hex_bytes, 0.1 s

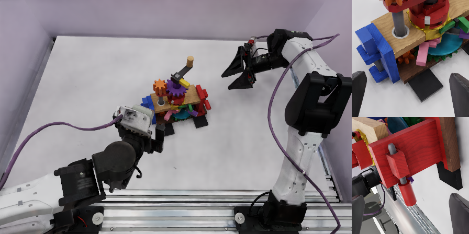R 210 577 452, -84 54 9, 53 84 -8, 70. L -55 497 240, 32 17 93, 95 0 -33, 70. Camera 704, 3 89 46, 100 -3 0

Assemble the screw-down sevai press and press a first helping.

8028058008017FB80632680080080080080080031B
